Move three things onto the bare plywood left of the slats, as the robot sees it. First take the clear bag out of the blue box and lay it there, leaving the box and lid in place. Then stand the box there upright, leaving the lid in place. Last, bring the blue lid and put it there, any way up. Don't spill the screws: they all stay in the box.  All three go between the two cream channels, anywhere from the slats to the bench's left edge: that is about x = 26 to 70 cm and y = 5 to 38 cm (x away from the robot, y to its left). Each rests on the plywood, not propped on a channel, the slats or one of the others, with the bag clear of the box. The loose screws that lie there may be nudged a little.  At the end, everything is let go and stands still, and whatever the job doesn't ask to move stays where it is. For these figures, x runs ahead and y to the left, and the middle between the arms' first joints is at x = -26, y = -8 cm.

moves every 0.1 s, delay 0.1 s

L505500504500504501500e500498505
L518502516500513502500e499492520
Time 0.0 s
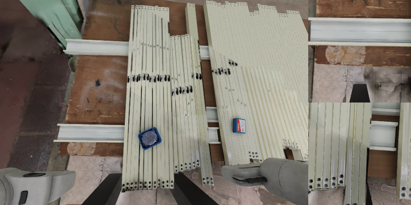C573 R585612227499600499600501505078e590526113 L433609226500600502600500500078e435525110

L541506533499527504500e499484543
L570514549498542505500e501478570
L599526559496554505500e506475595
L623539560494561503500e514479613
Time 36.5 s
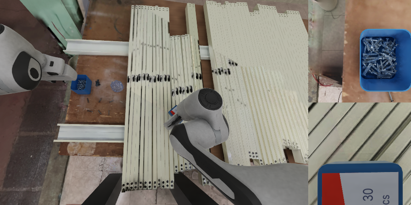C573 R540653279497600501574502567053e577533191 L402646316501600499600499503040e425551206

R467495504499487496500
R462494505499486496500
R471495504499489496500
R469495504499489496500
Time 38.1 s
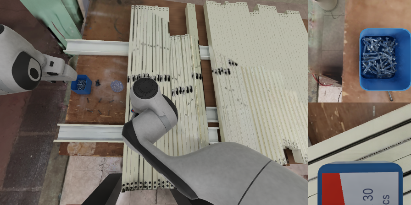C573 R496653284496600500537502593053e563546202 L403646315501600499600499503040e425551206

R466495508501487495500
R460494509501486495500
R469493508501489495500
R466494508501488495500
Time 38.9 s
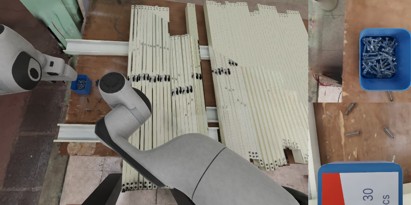C573 R474654287496600499514502599053e553559207 L403646315501600499600499503040e425551206

R467503509502488495500
R469512509502488495500
R472520507502489495500
R483530505502493495500
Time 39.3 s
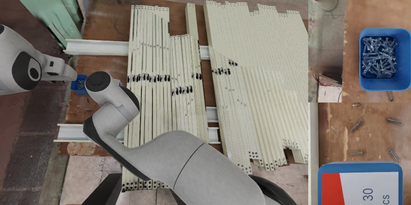C573 R465658288496600498503502600053e548568209 L403646315501600499600499503040e425551206

R492537504502496495500
R498535504502497496500
R500530505503498496500
R500523505504498497500
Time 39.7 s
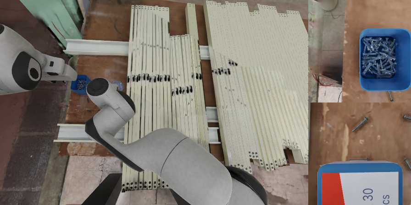C573 R463674288497600496500504600053e545578212 L402646315501600499600499503040e425551206

R501516505505498497500
R501510505505498497500
R501506505505498496500
R500503505505499496500
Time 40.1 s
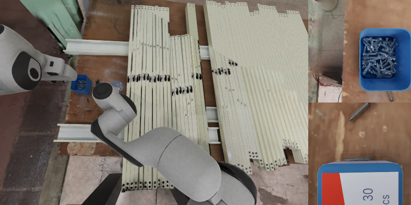C573 R464680288497600496500504600053e544582213 L402646315501600499600499503040e425551206

R500501505505499496500
R499501505505498497500
R499498505505498496500
R499498504505498496500
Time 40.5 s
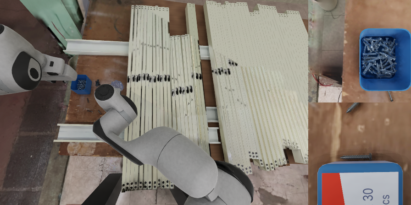C573 R464682288497600496500504600053e544584213 L402646315501600499600499503040e425551206

R500501504505498496500
R500502503505498496500
R500502503505498496500
R500501503505498496500
R500501503505499496500
R500501503504499496500
R500501503504499496500
R500501504504499496500
R500501503504499496500
R500501503504499496500
R500501503504499496500
R500501503504499496500
R500501503504499496525
R500501502504499496525
R500500503504498496516
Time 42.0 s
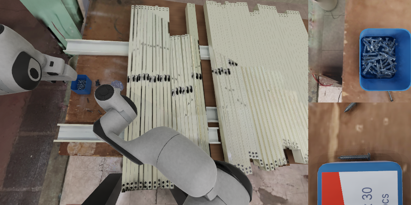C573 R465684288498600496500504600079e544585213 L402646315501600499600499503040e425551206

R498495503504499497500
R497492502503499498500
R498492501
R501495500
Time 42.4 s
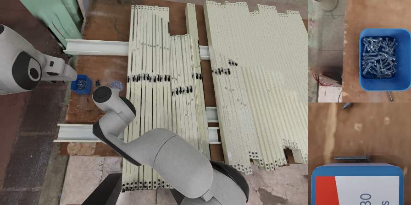C573 R463683289499600500498500600077e543585212 L402646315501600499600499503040e425551206

R503497500
R505484497
R505471494
R506453491
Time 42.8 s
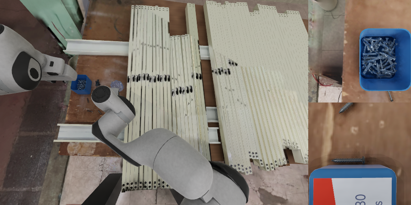C573 R463681290499600501498499600077e543583212 L402646315501600499600499503040e425551206

R508440486
R516433481
R524432476497501499500
R535436473496501499500
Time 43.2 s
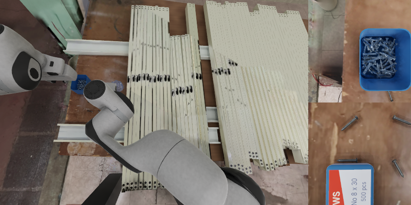C573 R464661290500600505499495600077e546571209 L402646315501600499600499503040e425551206

R543441470495500500500
R537460471494500500500
R527478474494499500500
R517493476495499500500
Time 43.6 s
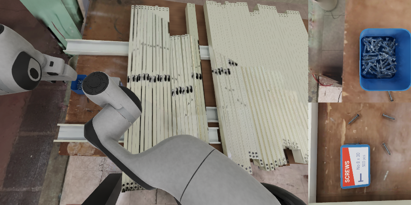C573 R472649288500600504501496600077e551559206 L402646315501600499600499503040e425551206

R509501479495498500500
R505503482495498501500
R503501486496498501500
R503499490497498501500
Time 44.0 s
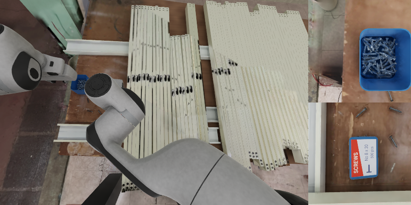C573 R474650284501600502500498600077e553556205 L402646315501600499600499503040e425551206

R503497494
R502497497
R501498499
hold
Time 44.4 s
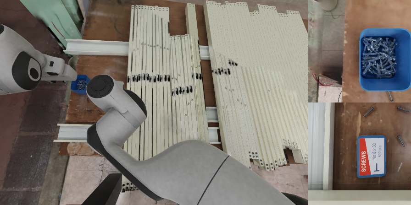C573 R475649283500600500499500600077e554554204 L402646315501600499600499503040e425551206

R499501501
R498502501
R498502502
R498501502
R498501502
R498501502
R498501502
R498501502
R498501502
R498501502
R498501502
R498501502
R498501502
R498501502
R498501502
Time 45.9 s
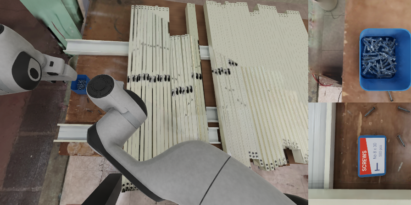C573 R475649283500600500499500600077e554554204 L402646315501600499600499503040e425551206

R499501501
hold
hold
hold
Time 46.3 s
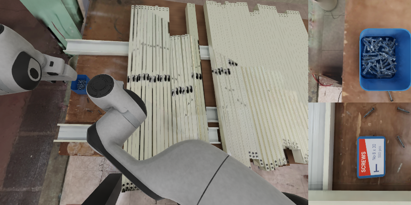C573 R474649283500600500499500600077e554555205 L402646315501600499600499503040e425551206

hold
hold
hold
hold
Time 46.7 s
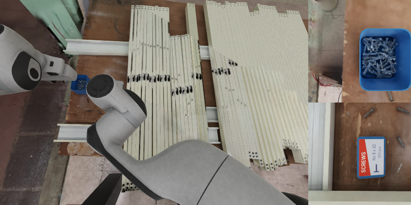C573 R474649283500600500499500600077e554555205 L402646315501600499600499503040e425551206

hold
hold
hold
hold
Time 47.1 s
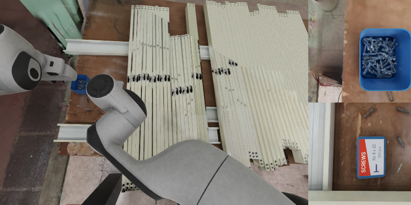C573 R474649283500600500499500600077e554555205 L402646315501600499600499503040e425551206

done
